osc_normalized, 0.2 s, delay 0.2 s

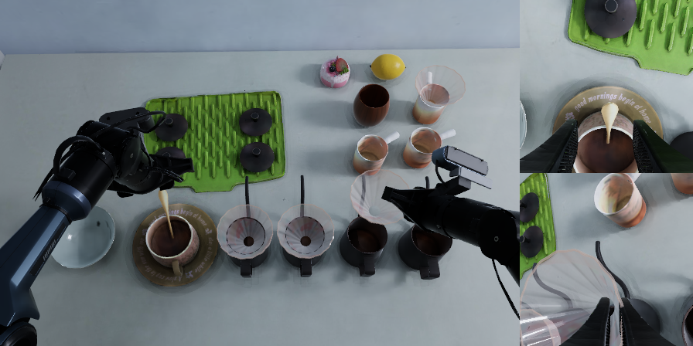R 297 -189 169, 52 32 -79, -12 -89 -44, 6. L 321 240 162, 23 5 -97, 23 -97 0, 41. Camera -1 6 862, 44 6 -90, 5 -100 -4

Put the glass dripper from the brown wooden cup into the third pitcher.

[-0.046, 0.007, -0.004, 0.000, 0.000, 0.000, 1.00, 0.000, 0.000, 0.000, 0.000, 0.000, 0.000, 0.19]
